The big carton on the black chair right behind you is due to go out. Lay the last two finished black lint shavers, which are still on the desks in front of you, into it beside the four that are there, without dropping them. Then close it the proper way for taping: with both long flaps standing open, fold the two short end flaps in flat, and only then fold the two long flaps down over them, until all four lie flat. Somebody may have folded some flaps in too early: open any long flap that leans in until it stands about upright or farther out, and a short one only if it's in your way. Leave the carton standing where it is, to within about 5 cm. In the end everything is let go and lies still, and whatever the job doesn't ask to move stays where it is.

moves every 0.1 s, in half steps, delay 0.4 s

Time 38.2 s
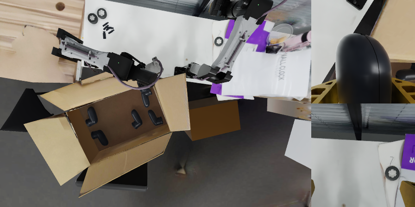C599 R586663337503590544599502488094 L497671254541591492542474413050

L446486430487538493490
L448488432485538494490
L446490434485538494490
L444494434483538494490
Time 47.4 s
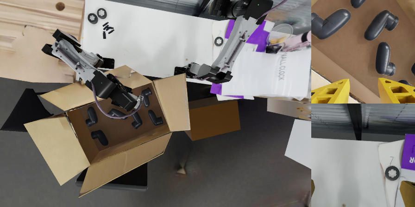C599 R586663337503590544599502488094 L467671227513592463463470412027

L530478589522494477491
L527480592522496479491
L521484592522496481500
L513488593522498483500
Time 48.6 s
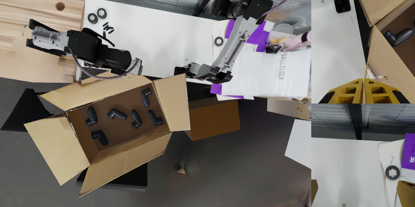C599 R585664337502591542599503489084 L476658269546588487472501404000

R440542447475504513485 L458546573518502518500
R440544447475504513485 L453548568516500520500
R438544447476504515493 L451548564512500521500
R435544443476504515485 L449548564510498521500
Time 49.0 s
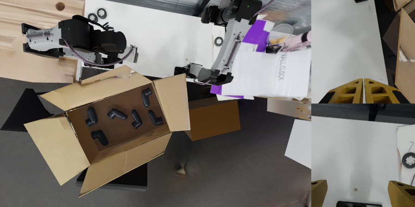C599 R574670329494595530599509493066 L472660283546589497475510404000

R433542441474504517485 L447548562509496523500
R435542439474504517493 L446550557505496524500
R435540439472506519484 L446550553503494524500
R436540435470506520484 L441550551499492524500
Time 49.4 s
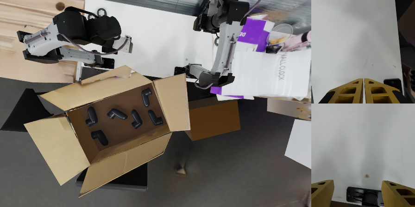C599 R564677321488598517599513493048 L464664295540592507480516403000

R436538435470506520493 L441548549497490523500
R438534431468506520486 L439546547494488521500
R439532426466506520487 L437548544492486521500
R441530426466506520495 L436546540490486519500
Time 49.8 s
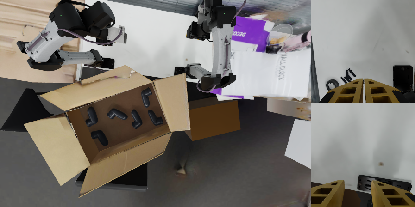C599 R554684313481598503598519492025 L454669306530594514488518402000

R447524424464508518494 L432546536488484517500
R451520425464508518494 L429546532488484517500
R453518425464508518500 L429546526486484516500
R459514426464508518500 L426544521483482514500
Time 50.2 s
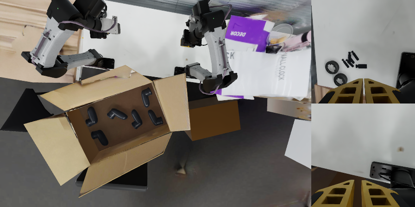C599 R544690303473596488596525489006 L444674316519597517500518402000

R464510430466508518500 L421542515483480514500
R466506435468506516500 L423542511481482512500
R468504433466506516500 L420542503481480512500
R470502433466506516500 L417542497479480512500
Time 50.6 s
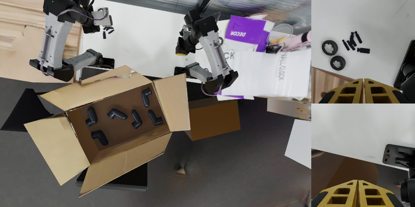C599 R537694292466590473594530484000 L431678322509598517515515402000

R474500433466506516500 L419540493479480512500
R476496434466506516500 L418538487481480512500
R479494438467506514500 L423536481481480510500
R481494444469506514500 L433532479483484508500
